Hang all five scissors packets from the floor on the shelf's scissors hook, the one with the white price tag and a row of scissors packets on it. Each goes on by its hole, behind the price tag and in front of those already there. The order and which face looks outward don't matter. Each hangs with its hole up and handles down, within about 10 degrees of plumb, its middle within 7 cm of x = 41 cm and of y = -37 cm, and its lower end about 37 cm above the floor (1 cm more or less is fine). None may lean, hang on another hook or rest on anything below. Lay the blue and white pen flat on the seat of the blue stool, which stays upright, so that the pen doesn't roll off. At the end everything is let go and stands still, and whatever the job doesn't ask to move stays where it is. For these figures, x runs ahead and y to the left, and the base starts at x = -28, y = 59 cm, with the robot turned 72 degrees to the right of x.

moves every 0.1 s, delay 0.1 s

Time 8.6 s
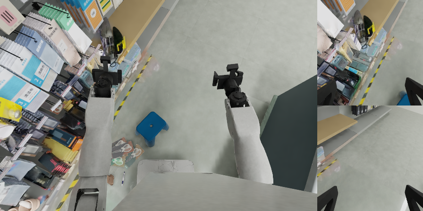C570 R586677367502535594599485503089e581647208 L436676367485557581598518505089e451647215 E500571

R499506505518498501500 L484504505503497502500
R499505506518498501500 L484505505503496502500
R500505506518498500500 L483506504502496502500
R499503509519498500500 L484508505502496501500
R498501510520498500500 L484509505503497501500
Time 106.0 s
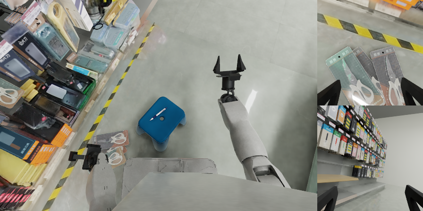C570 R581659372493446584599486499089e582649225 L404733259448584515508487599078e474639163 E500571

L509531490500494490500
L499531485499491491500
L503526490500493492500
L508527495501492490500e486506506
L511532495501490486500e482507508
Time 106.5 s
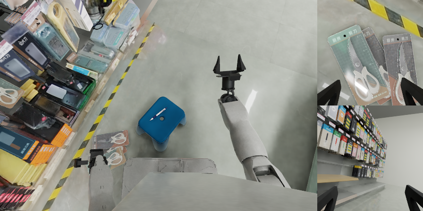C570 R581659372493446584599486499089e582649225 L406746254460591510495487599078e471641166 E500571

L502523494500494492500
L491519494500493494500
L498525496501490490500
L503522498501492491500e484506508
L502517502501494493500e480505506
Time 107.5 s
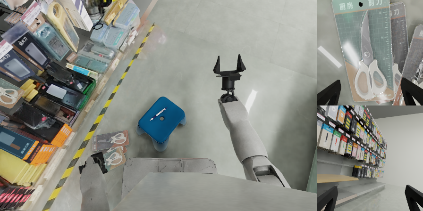C570 R581659372493446584599486499089e582649225 L408765249486599505466491593078e461645174 E500571

L496510499500497496500
L490508497500496498500
L496508501500496497500
L499508503501496496500e488502505
L500507504501497496500e486502503
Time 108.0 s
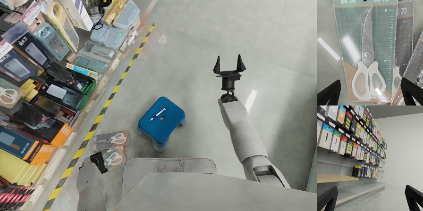C570 R581659372493446584599486499089e582649225 L407769249492600504459493591078e457646176 E500571

L496504500
L493502498
L497501499
hold
hold
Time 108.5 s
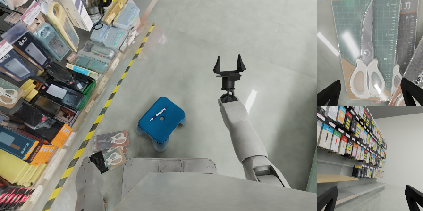C570 R581659372493446584599486499089e582649225 L407770250495600505457493590078e454646177 E500571

hold
L500506500
L500510500501500500500
L500519500502499499500
L500524501503499499500
L501517501
L501515502501500499500
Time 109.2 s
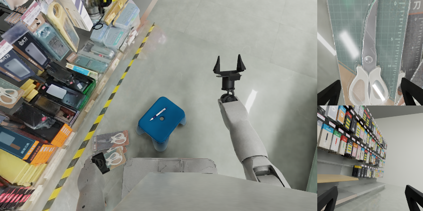C570 R581659372493446584599486499089e582649225 L408778249495600507456491589078e453647180 E500571

L500516503502500499500e491503510
L500517503e490503511
L499510501501501499500
L499508502
L500509501
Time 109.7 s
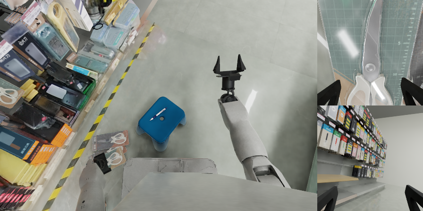C570 R581659372493446584599486499089e582649225 L408784249496599509456490589078e450648185 E500571

L500509502501500500500
L500507503
L500507502
L500508502
L499507503
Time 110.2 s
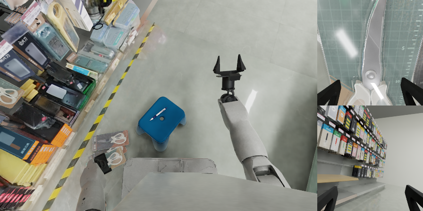C570 R581659372493446584599486499089e582649225 L407788249496599510455489589078e450649188 E500571

L500504504
L500501504
L500501503
hold
hold
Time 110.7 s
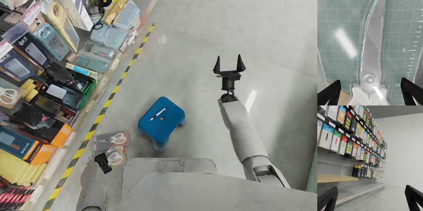C570 R581659372493446584599486499089e582649225 L407789250496599510455489589078e449649190 E500571

hold
hold
hold
hold
hold
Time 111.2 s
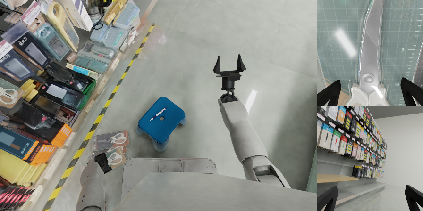C570 R581659372493446584599486499089e582649225 L407789250496599510456489589078e449649190 E500571

hold
L500501499500500500460
L500501500500500500460
L500501499500500500472
L500500500500500500485
L500500500500500500485
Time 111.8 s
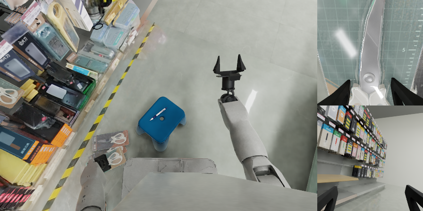C570 R581659372493446584599486499089e582649225 L407789250496599511456489589052e449649190 E500571

L500501499500500499485
L501497498
L501493498
L500485500
L501482495
L501478494
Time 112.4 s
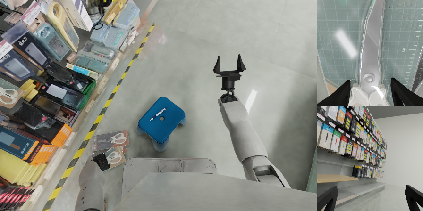C570 R581659372493446584599486499089e582649225 L406784252496599511457488590052e449649187 E500571

L504478493
L503487494
L501496496
L500501497
hold
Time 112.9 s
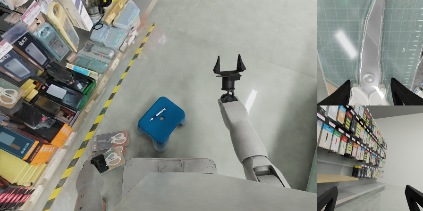C570 R581659372493446584599486499089e582649225 L407778250497599511458489590052e451647179 E500571

hold
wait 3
L500498501500501502490
L501495501500502503490
L505489501499507505490
L507486499498510507490
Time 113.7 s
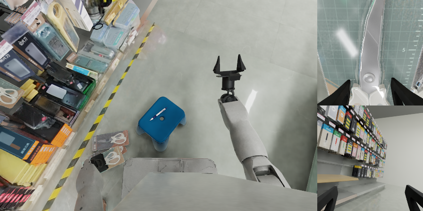C570 R581659372493446584599486499089e582649225 L407776251494599512458487590052e452646177 E500571

L509480499498513509490
L506476500499513511490
L503472502499514512490
L502471503498514513490
L498468506498513514490
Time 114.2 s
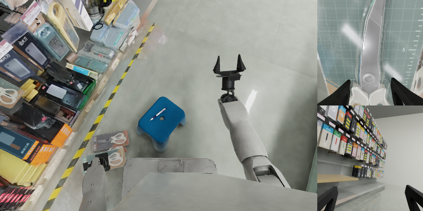C570 R581659372493446584599486499089e582649225 L412764252480597512481484597052e452643168 E500571

L492466510499512514490
L490463512500512514490
L487461512500512515490
L485459513499512516490
L484458515499511516490
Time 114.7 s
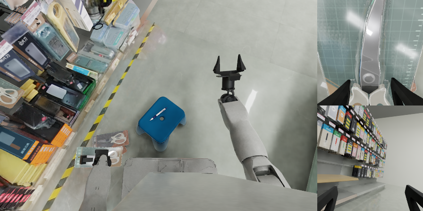C570 R581659372493446584599486499089e582649225 L409746258459590516505485599052e448639160 E500571

L482455518500510516490e499496492
L480452520501510516490e506498493
L480452518501508516490
L484454517500508515490
L483454518500508515490e511500497
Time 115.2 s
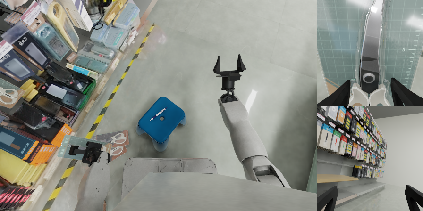C570 R581659372493446584599486499089e582649225 L401723267439576524524489596052e446637156 E500571

L475450520501508516490e518503500
L474449518502504515490
L485453519501505513490
L482454520501505513490e513505505
L472449520502505515490e519507508
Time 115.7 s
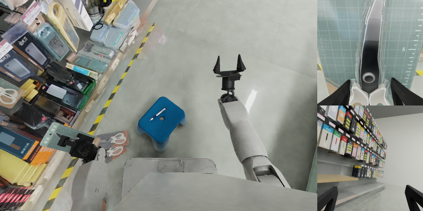C570 R581659372493446584599486499089e582649225 L389697277424556533538497592052e448637157 E500571

L470453523503502513490
L480463530503503510490
L479473532502503508490e510516528
L472475531502502508490e518518533
L474482527502499505490
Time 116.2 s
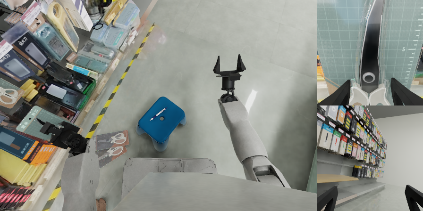C570 R581659372493446584599486499089e582649225 L376680286417541538541501591052e450640163 E500571

L484490530502500502490
L481490531502501503490e505514535
L473486529502500505490e507514537
L471485527502499505490
L477492529502501503490
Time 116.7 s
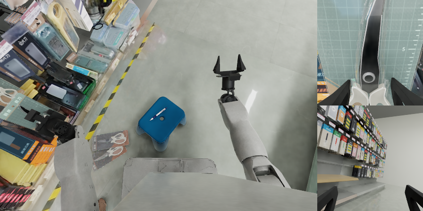C570 R581659372493446584599486499089e582649225 L364673298414535537540500592052e454647178 E500571

L477493525501502503490e495508529
L469491521501500504490e495508531
L466490520501499504490
L474494520
L473494519501501502490e488504524
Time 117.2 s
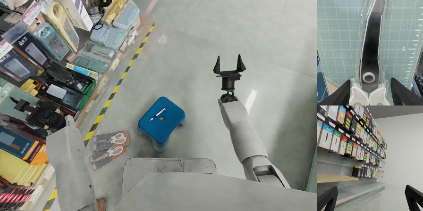C570 R581659372493446584599486499089e582649225 L352672308413532538540500592052e450650191 E500571

L467492517502500503490e488503527
L469494515501500503490
L478487515
L482479511
L487474510
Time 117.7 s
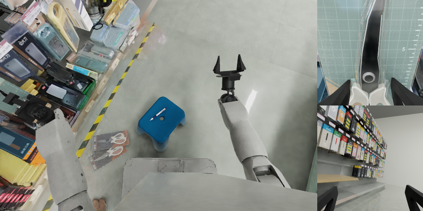C570 R581659372493446584599486499089e582649225 L340669314413530539541501591052e444650200 E500571

L488470507e497501512
L490478507e499501512
L492489507
L495498506
L496502505
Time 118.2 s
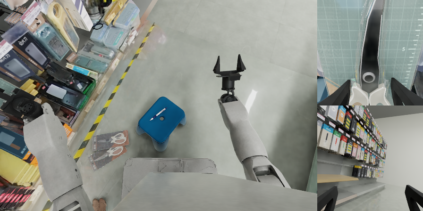C570 R581659372493446584599486499089e582649225 L334660316412528539540500592052e441650204 E500571

L494502504
L493501506
L494500506
L496498505
L498497504
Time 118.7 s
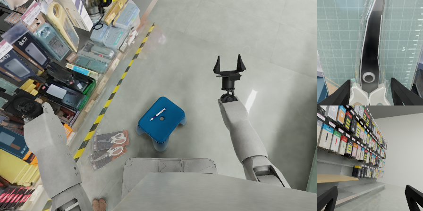C570 R581659372493446584599486499089e582649225 L332663317413530539541501591052e440650206 E500571

L499497503
L499498503
L499498503
L499498502
L500498502
hold
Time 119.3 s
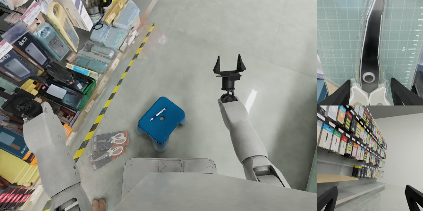C570 R581659372493446584599486499089e582649225 L332662318413529539541500591052e440650206 E500571

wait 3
L497502500
L496504501
L495505502
L495505502
L495505502
L495504502
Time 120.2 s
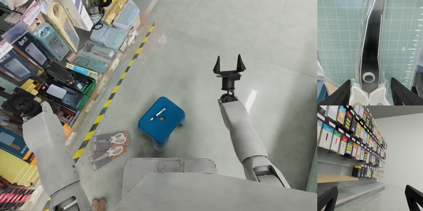C570 R581659372493446584599486499089e582649225 L330663319413529539541501591052e439650207 E500571

L495504502
L494504502
L493505502
L493506501
L495505501
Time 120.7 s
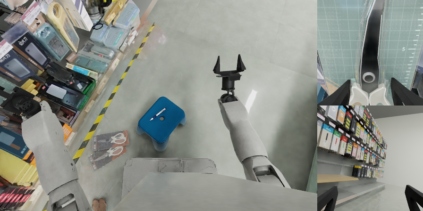C570 R581659372493446584599486499089e582649225 L328664320413528539541501591052e437649209 E500571

L498503500
hold
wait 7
L498501501501500501490
L497502501
L494504502500500502490
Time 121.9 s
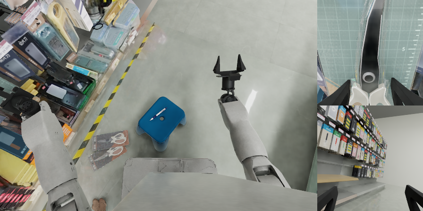C570 R581659372493446584599486499089e582649225 L327665320412528540541500591052e436649210 E500571

L492504502501500503490
L487503505501500505490
L484504508502500506490
L483503509502500506490
L485503507502500505490
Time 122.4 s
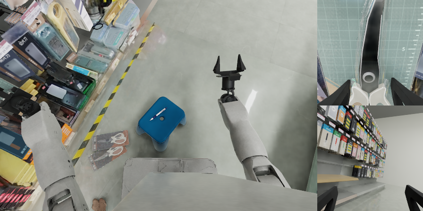C570 R581659372493446584599486499089e582649225 L320667323411520540541500591052e433649212 E500571

L488502506501500505490
L493502504
L494502503500500502490
L494501503501500502490
L493502504501500503490
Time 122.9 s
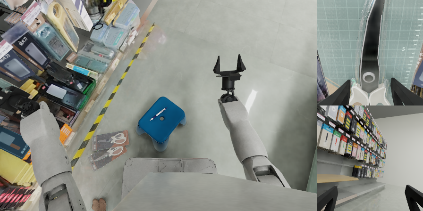C570 R581659372493446584599486499089e582649225 L317667324410515541541500591052e430648215 E500571

L493502504500500503490
L493502504500500503490
L495501503
L497500502
hold
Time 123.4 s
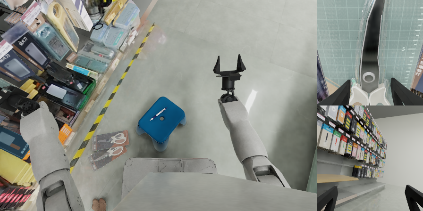C570 R581659372493446584599486499089e582649225 L314668326409511541541500591052e428647217 E500571

hold
hold
hold
L500501500500500501516
L500501500500500501516
L500502500500500500514
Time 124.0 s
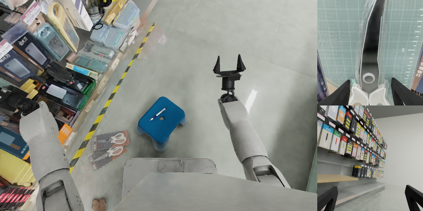C570 R581659372493446584599486499089e582649225 L313667326409510541541500591059e428647218 E500571

L501504499
L501504499
L501504499
L501503499
L503503498
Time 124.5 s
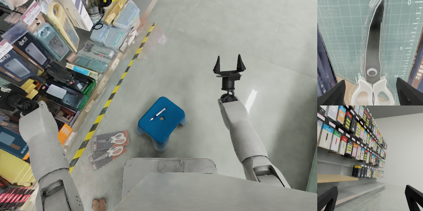C570 R581659372493446584599486499089e582649225 L313667326409509541541500591066e428647218 E500571

L506503497
L514502494
L521504490
L529512484498500498500
L534517482498500497500
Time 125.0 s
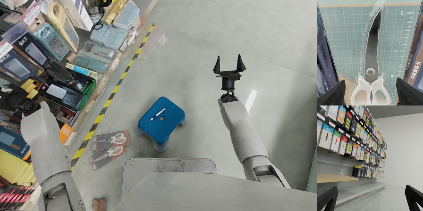C570 R581659372493446584599486499089e582649225 L318665324409509541541499591066e431648215 E500571

L525513486498500497500
L523516486497500495500
L525518484497500494500
L529518482497500493500
L530523479496500492505
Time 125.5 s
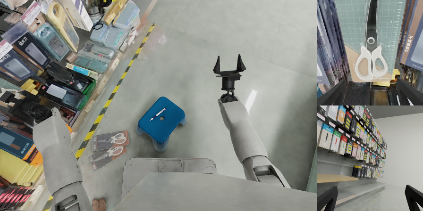C570 R581659372493446584599486499089e582649225 L330671318410516541541500591066e440650206 E500571

L533527479496500492505
L532525479496500492500e527502482
L520516486498499495500
L520515488498499495500
L524517485497500494500
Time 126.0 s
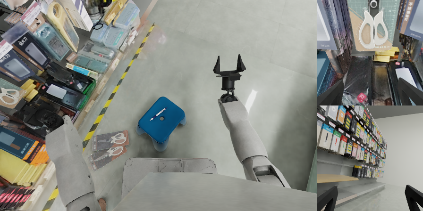C570 R581659372493446584599486499089e582649225 L344681310413529540541500591070e451651198 E500571

L528519481497500493500
L519516484498500495500e505498481
L521519484497500494505e505498481
L525519484497500494505
L526518480497499493500
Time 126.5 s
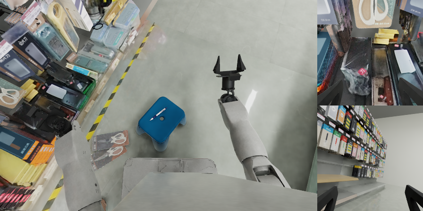C570 R581659372493446584599486499089e582649225 L355688304416539539542500591073e456650191 E500571

L518514486498500495500
L521518486497500494500e504497483
L525518485497500493500e504496481
L528519481496500493500
L517513485497500496500
